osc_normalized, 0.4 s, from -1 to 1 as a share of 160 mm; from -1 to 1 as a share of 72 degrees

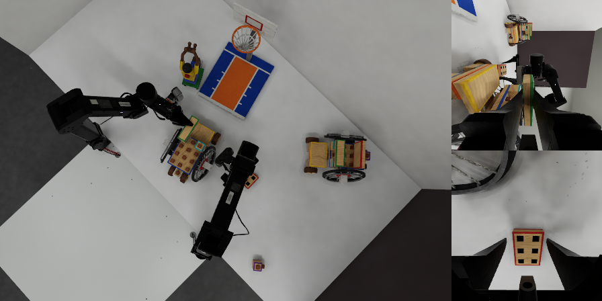R 319 -182 30, -1 -1 -100, 100 1 -1, 79. L 302 56 163, 22 -97 -2, 2 -1 100, 15. Camera 244 -179 1233, 8 7 -99, 71 -70 0

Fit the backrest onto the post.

[0.000, 0.002, -0.078, 0.001, -0.001, -0.002, -0.81, 0.000, 0.000, 0.000, 0.000, 0.000, 0.000, 1.00]
